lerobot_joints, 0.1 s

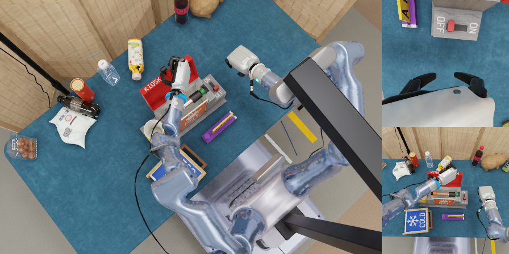R joints 73 -55 2 -120 3 65 -45, 447 -260 168, 0 0 -100, 100 5 0, 32, tips -2 74 130, 0 128 137, -11 89 83, -29 88 79, -49 93 78. L joints -104 -78 21 -72 53 48 56, 590 -30 276, 80 17 -57, 20 -98 0, 36, tips 8 66 134, 10 124 141, 16 85 84, 33 86 78, 51 92 73. Camera 204 194 1292, 16 -15 -98, -66 -75 1
{"right_j1.pos": 73.1, "right_j2.pos": -54.8, "right_j3.pos": 2.0, "right_j4.pos": -119.8, "right_j5.pos": 3.2, "right_j6.pos": 64.5, "right_j7.pos": -45.3, "right_grip.pos": 31, "right_thumb_x.pos": -1.8, "right_thumb_y.pos": 74.2, "right_thumb_z.pos": 130.2, "right_index_x.pos": 0.1, "right_index_y.pos": 128.3, "right_index_z.pos": 136.5, "right_middle_x.pos": -11.3, "right_middle_y.pos": 89.3, "right_middle_z.pos": 82.7, "right_ring_x.pos": -29.5, "right_ring_y.pos": 88.4, "right_ring_z.pos": 79.4, "right_little_x.pos": -48.8, "right_little_y.pos": 93.4, "right_little_z.pos": 78.2, "left_j1.pos": -104.0, "left_j2.pos": -78.0, "left_j3.pos": 21.2, "left_j4.pos": -72.1, "left_j5.pos": 53.0, "left_j6.pos": 48.4, "left_j7.pos": 55.5, "left_grip.pos": 34, "left_thumb_x.pos": 7.7, "left_thumb_y.pos": 66.2, "left_thumb_z.pos": 134.2, "left_index_x.pos": 10.0, "left_index_y.pos": 123.7, "left_index_z.pos": 141.2, "left_middle_x.pos": 15.6, "left_middle_y.pos": 85.2, "left_middle_z.pos": 84.1, "left_ring_x.pos": 32.9, "left_ring_y.pos": 86.3, "left_ring_z.pos": 77.5, "left_little_x.pos": 51.3, "left_little_y.pos": 92.5, "left_little_z.pos": 73.4}

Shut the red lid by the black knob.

{"right_j1.pos": 73.1, "right_j2.pos": -54.8, "right_j3.pos": 2.0, "right_j4.pos": -119.8, "right_j5.pos": 3.2, "right_j6.pos": 64.5, "right_j7.pos": -45.3, "right_grip.pos": 29, "right_thumb_x.pos": -1.8, "right_thumb_y.pos": 73.6, "right_thumb_z.pos": 130.3, "right_index_x.pos": 0.1, "right_index_y.pos": 128.8, "right_index_z.pos": 136.7, "right_middle_x.pos": -11.3, "right_middle_y.pos": 89.3, "right_middle_z.pos": 82.7, "right_ring_x.pos": -29.5, "right_ring_y.pos": 88.4, "right_ring_z.pos": 79.6, "right_little_x.pos": -48.8, "right_little_y.pos": 93.4, "right_little_z.pos": 78.2, "left_j1.pos": -102.4, "left_j2.pos": -80.4, "left_j3.pos": 21.5, "left_j4.pos": -67.5, "left_j5.pos": 55.2, "left_j6.pos": 47.7, "left_j7.pos": 53.0, "left_grip.pos": 41, "left_thumb_x.pos": 7.7, "left_thumb_y.pos": 66.2, "left_thumb_z.pos": 134.2, "left_index_x.pos": 10.0, "left_index_y.pos": 123.6, "left_index_z.pos": 141.2, "left_middle_x.pos": 15.6, "left_middle_y.pos": 85.2, "left_middle_z.pos": 84.1, "left_ring_x.pos": 33.0, "left_ring_y.pos": 86.2, "left_ring_z.pos": 77.7, "left_little_x.pos": 51.2, "left_little_y.pos": 92.5, "left_little_z.pos": 73.3}
